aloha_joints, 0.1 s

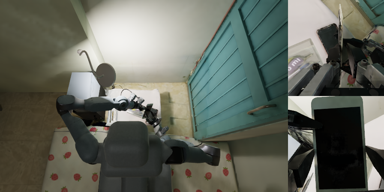R joints -69 35 -36 106 69 45 5, 346 -102 118, 87 46 -15, 28 -74 -62, 77. L joints -17 -51 81 -111 -112 25 -16, 365 -88 164, 8 -63 -77, -69 -59 41, 12. Camera -13 -50 1416, 37 -1 -93, -1 -100 1
[-0.301, -0.897, 1.406, -1.931, -1.955, 0.438, -0.279, 0.12, -1.203, 0.608, -0.629, 1.850, 1.205, 0.791, 0.081, 0.76]

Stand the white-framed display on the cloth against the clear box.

[-0.311, -0.899, 1.417, -1.928, -1.957, 0.432, -0.274, 0.00, -1.203, 0.608, -0.629, 1.850, 1.205, 0.791, 0.080, 0.70]
